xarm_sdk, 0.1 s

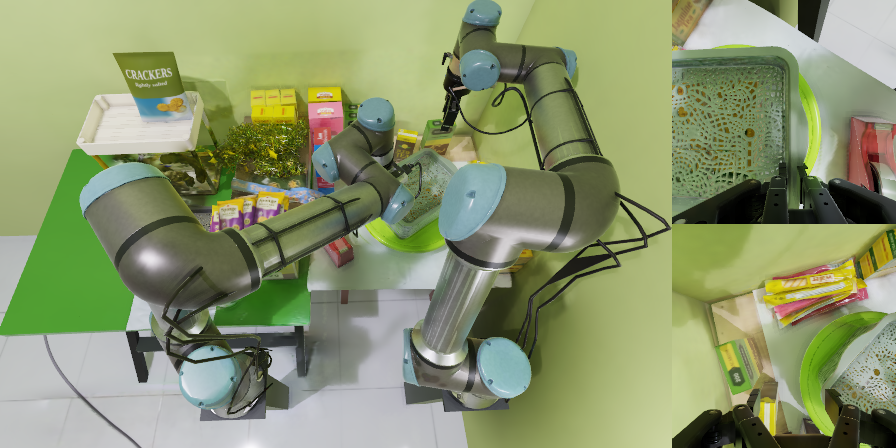R 663 -294 251, 0 0 -100, -97 25 0, 69. L 462 -88 182, 3 -11 -99, -54 83 -11, 13. Camera -83 43 1013, 48 -1 -88, -3 -100 -1
right.set_servo_cartesian([663.3, -294.1, 251.5, 179.8, 0.0, -104.7])
right.set_gripper_position(673)
left.set_servo_cartesian([462.0, -88.2, 182.1, -173.9, -2.1, -147.0])
left.set_gripper_position(125)

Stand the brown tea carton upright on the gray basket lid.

right.set_servo_cartesian([663.4, -294.2, 251.4, 179.8, 0.0, -104.8])
right.set_gripper_position(677)
left.set_servo_cartesian([461.1, -87.5, 176.8, -173.0, -2.3, -147.0])
left.set_gripper_position(345)
